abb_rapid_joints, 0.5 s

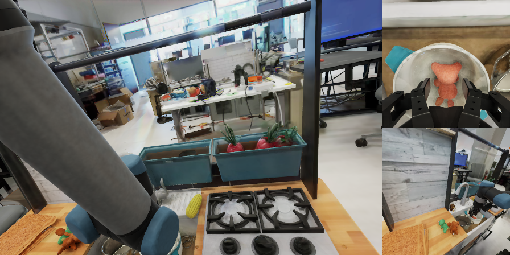R joints -198 27 49 -166 -90 162, 594 -52 114, 1 0 -100, 0 100 0, 50. Camera 246 -323 625, 90 23 -38, 17 -96 -21
MoveAbsJ [-198.1,26.5,49.1,-165.7,-89.9,161.7], vmax, fine, tool0;
g_MoveTo 50.3;

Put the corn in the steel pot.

MoveAbsJ [-198.2,18.3,60.8,-169.3,-89.9,161.7], vmax, fine, tool0;
g_MoveTo 50.5;
